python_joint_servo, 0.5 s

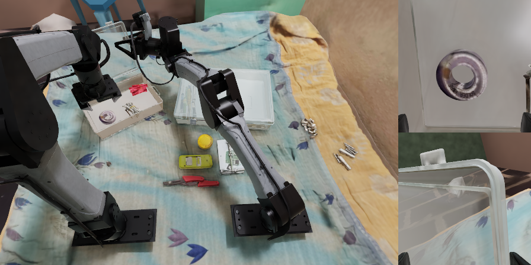R joints 27 168 147 25 -51 21, 571 227 190, 20 98 5, 93 -18 -31, 61. L joints 7 105 76 -52 -13 -23, 365 290 116, 14 24 -96, 52 -84 -13, 72. Camera -34 -3 603, 49 -4 -87, -5 -100 1
right.servo_j([0.472, 2.939, 2.567, 0.444, -0.898, 0.368])
right.gripper.move(0.061)
left.servo_j([0.115, 1.824, 1.332, -0.905, -0.225, -0.406])
left.gripper.move(0.072)

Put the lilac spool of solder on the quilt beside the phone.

right.servo_j([0.473, 2.943, 2.576, 0.426, -0.905, 0.368])
left.servo_j([0.129, 1.882, 1.243, -0.779, -0.234, -0.415])
